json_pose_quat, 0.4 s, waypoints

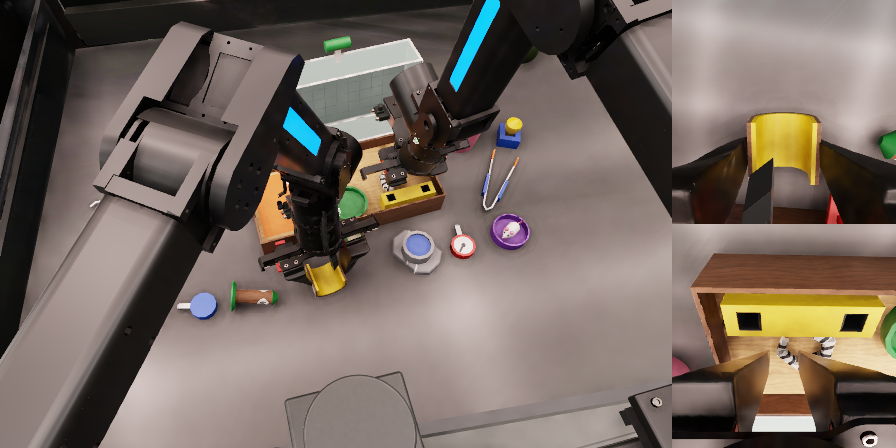R 456 -180 41, 34 3 -94, -7 100 1, 22. L 318 -16 29, -18 -2 -98, -14 99 0, 50. Camera 32 38 713, 47 -11 -88, -24 -97 0
{"right": {"position": [0.456, -0.180, 0.041], "rotation": [0.175, -0.036, 0.984, 0.011], "gripper": 0.022}, "left": {"position": [0.318, -0.016, 0.029], "rotation": [0.090, 0.069, -0.994, 0.004], "gripper": 0.050}}

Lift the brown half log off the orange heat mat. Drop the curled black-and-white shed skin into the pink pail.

{"right": {"position": [0.456, -0.179, 0.041], "rotation": [0.175, -0.039, 0.984, 0.011], "gripper": 0.000}, "left": {"position": [0.317, -0.016, 0.041], "rotation": [0.085, 0.069, -0.994, 0.004], "gripper": 0.007}}
